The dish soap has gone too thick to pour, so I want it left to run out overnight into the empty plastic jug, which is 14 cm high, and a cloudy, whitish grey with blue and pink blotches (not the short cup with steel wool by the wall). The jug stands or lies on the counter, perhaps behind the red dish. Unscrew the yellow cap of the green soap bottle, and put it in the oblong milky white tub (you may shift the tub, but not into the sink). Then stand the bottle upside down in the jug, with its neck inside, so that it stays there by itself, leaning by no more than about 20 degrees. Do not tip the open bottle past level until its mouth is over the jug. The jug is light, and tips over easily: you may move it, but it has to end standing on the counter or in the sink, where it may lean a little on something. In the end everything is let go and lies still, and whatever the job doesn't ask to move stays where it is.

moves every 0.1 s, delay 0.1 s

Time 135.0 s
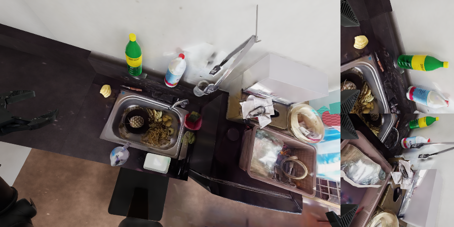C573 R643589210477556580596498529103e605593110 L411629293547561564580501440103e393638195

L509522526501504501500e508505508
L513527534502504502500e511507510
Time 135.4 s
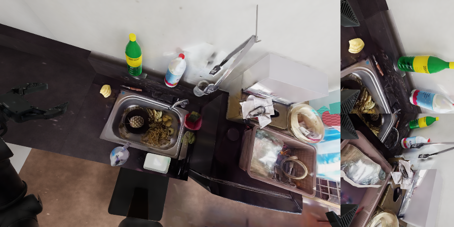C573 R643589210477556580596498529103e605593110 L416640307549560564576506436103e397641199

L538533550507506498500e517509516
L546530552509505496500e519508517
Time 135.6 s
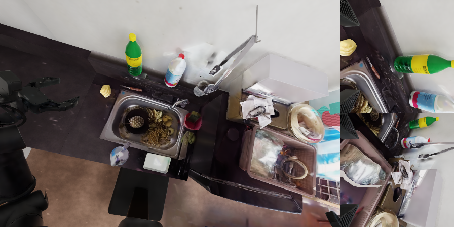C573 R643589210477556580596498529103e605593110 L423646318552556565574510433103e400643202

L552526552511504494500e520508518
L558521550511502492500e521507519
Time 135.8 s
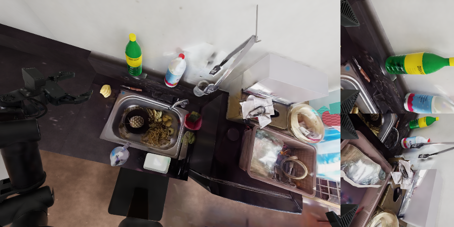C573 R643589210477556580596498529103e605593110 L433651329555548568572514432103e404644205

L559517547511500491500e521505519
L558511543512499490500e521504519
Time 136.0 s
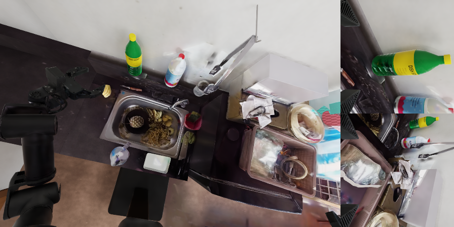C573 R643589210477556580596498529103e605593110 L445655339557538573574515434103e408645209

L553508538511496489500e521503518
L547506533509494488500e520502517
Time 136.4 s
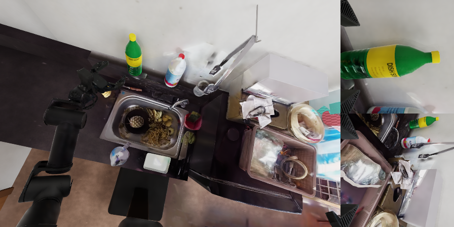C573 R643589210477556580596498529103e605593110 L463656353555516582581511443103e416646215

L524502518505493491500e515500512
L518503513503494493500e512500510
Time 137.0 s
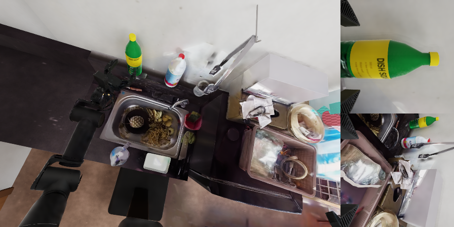C573 R643589210477556580596498529103e605593110 L471657360548505588588504452103e421646220

hold
hold
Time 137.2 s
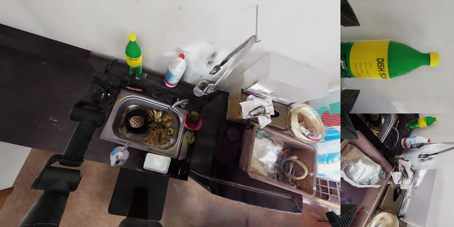C573 R643589210477556580596498529103e605593110 L471657360548505588588504452103e422646220

hold
L503500504
L506501508
L508500510
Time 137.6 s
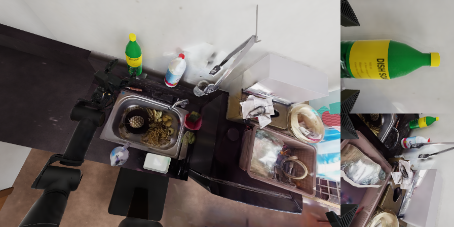C573 R643589210477556580596498529103e605593110 L472657361548505588588504452103e423646221

L508500511
L508500511
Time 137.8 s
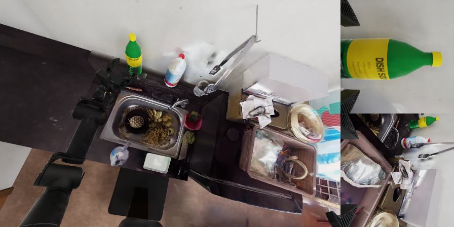C573 R643589210477556580596498529103e605593110 L473658363548505588588504452103e424645223

L508500511
L508499511
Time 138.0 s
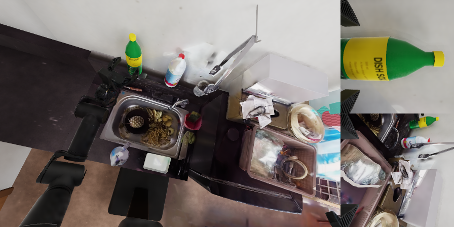C573 R643589210477556580596498529103e605593110 L475658365548505588588504452103e426644226

L507499512
L507499512
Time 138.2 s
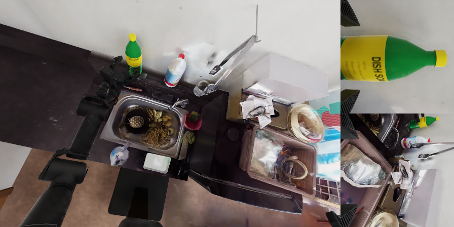C573 R643589210477556580596498529103e605593110 L476658368548505588588504452103e428643228

L507499512
L507499512
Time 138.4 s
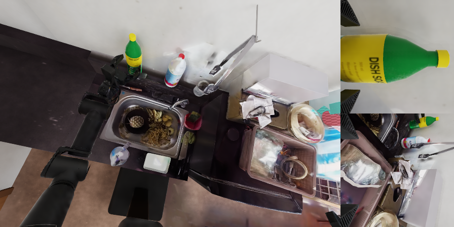C573 R643589210477556580596498529103e605593110 L477658370548505588588504452103e430642231

L507499512e504490514
L507499511e504489515
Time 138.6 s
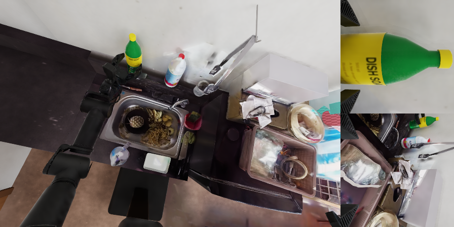C573 R643589210477556580596498529103e605593110 L479658372548505588588503452103e431640233

L505499512
L502498508500500500460
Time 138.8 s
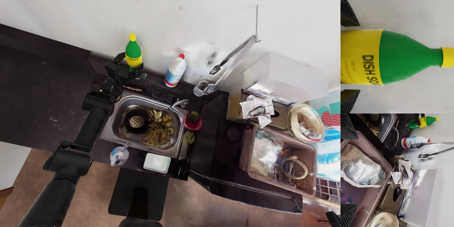C573 R643589210477556580596498529103e605593110 L479659374548505588588504452103e433638236

L503498503500500500460
L501500500500500500460
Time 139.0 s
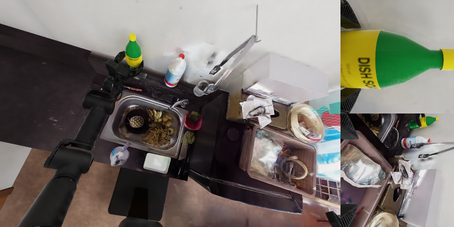C573 R643589210477556580596498529103e605593110 L480658375548505588588504452083e433637237

L500502500500500500460
L500501500500500500460
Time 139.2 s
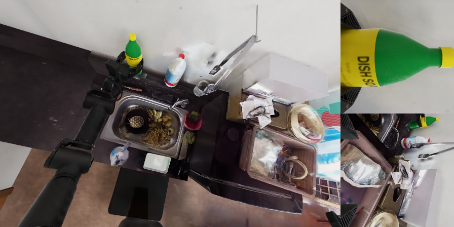C573 R643589210477556580596498529103e605593110 L480658375548504588588504452083e433637237

L500501500499500501460
L500486498503498503490
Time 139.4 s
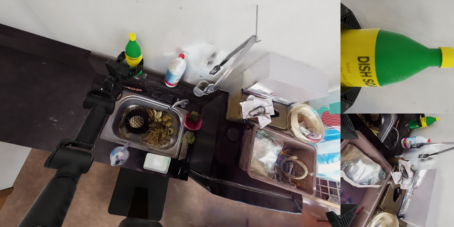C573 R643589210477556580596498529103e605593110 L480658375547505588588504452083e433637237

L499470495508497505490
L500461484513496507490
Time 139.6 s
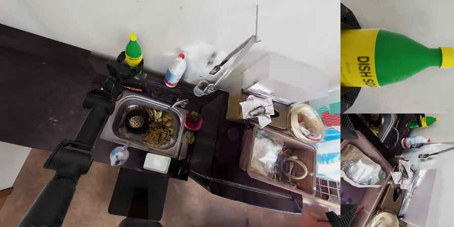C573 R643589210477556580596498529103e605593110 L480654374545504589589509455083e431639234

L500460475516494509490
L502470468516494510490
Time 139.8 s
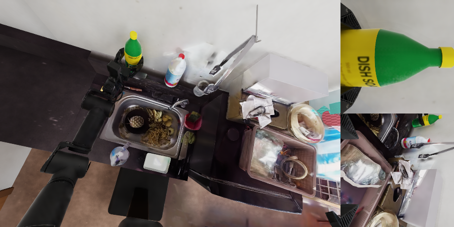C573 R643589210477556580596498529103e605593110 L480646370540496591590520461083e428641230

L502474466515495510490
L502473465515495510490e479508477
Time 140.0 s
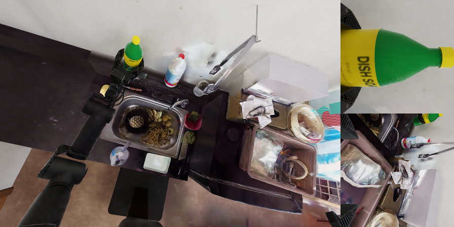C573 R643589210477556580596498529103e605593110 L480642364537490592590531468084e424644225

L501471465516495510490
L502472465516495510490
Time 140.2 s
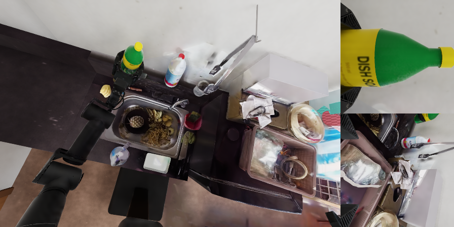C573 R643589210477556580596498529103e605593110 L480636357534482592588541476084e421645221

L502472465516495509490
L502473464516495509490
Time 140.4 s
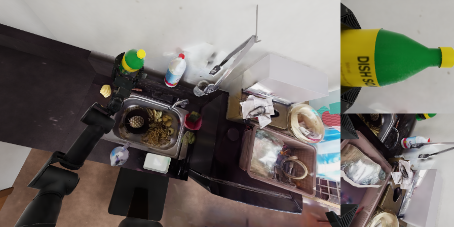C573 R643589210477556580596498529103e605593110 L480631350531474591586549485084e418646217

L501473465515494509490
L501473465515494509490
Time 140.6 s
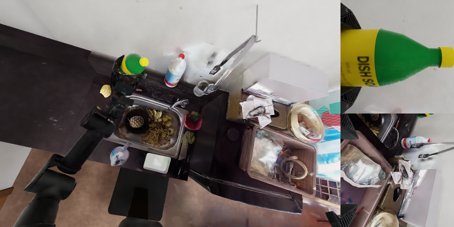C573 R643589210477556580596498529103e605593110 L480627343529466590582557495084e415647213

L502472465516495509490
L501477471513495508490
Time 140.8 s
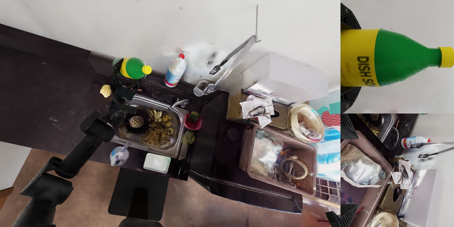C573 R643589210477556580596498529103e605593110 L480621336528458586578562505084e413647210

L500481476510496507490
L501487486506498503490
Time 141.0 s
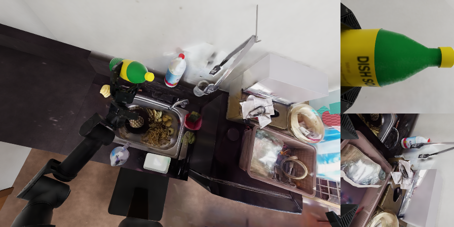C573 R643589210477556580596498529103e605593110 L480618332527454584574566512084e412647208

L500493495
L500495498
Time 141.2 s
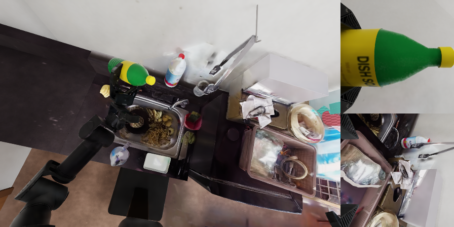C573 R643589210477556580596498529103e605593110 L480618331527453584574566513084e411647208

L500494498
L500494498
L500493498
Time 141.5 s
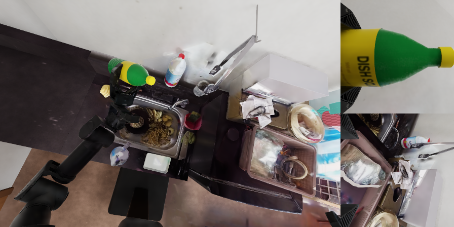C573 R643589210477556580596498529103e605593110 L480618330527453584574566513084e411647208

L500495499
L499497500
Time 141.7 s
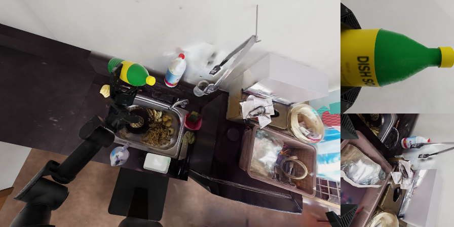C573 R643589210477556580596498529103e605593110 L480617330527452584574566514084e411647208

L499498500
L499498500
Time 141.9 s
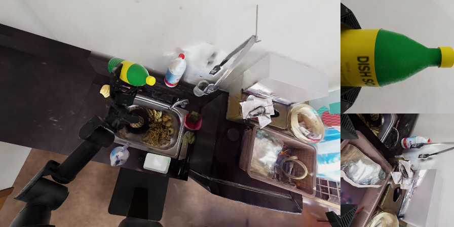C573 R643589210477556580596498529103e605593110 L480617330527452584574566514084e411647208

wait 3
R499499503e502499502
R497497513500498498500e506497506
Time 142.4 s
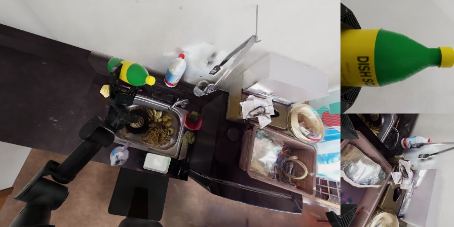C573 R643589211477556580596498528103e606593111 L480617330527452584574566514084e411647208

R493493527501495496500e513493513
R488491541501493495500e518489520
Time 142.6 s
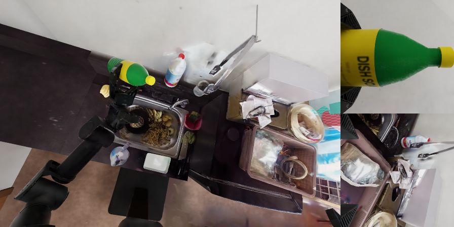C573 R642587216477556579595495531103e608591113 L480617330527452583574566514084e411647208

R483490552501492494500e522485526
R475489561501490493500e524482533
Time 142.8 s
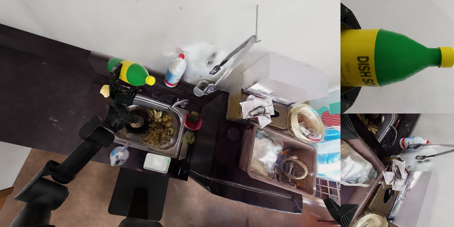C573 R640585226475556579593491536103e612588118 L480617330527452583574566514084e411647208

R466488568501489492500e526480540
R456488574502487492500e525478547
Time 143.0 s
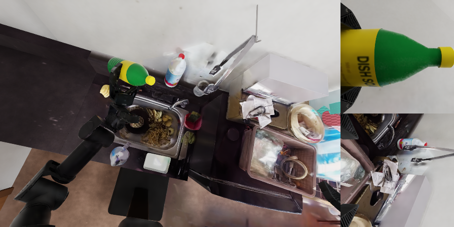C573 R634582240473557578590485542103e617584126 L480616330527452583574566514084e411647208

R444490576502486492500e522477553
R433494576502486493500e518476558
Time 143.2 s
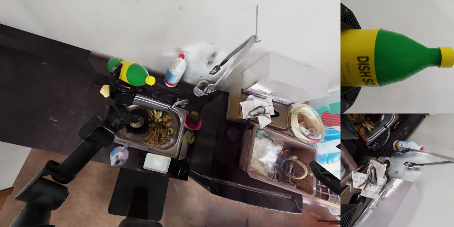C573 R623580256469557576584479550103e622580136 L480616330527452583574566514084e411647208

R422496573502485493500e513476562
R412498568502484493500e507476566
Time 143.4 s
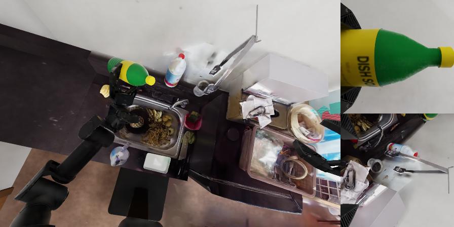C573 R608579272465557574578474557103e625575149 L480616330527452583574566514084e411647208

R405500561503484493500e500477567
R400507552502485495500e494480567
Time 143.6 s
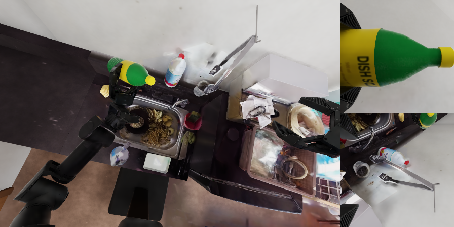C573 R589578285460557572570468564103e625570162 L480616330527452583574566514084e411647208

R396513542501485496500e488482565
R396515532501486496500e482483563
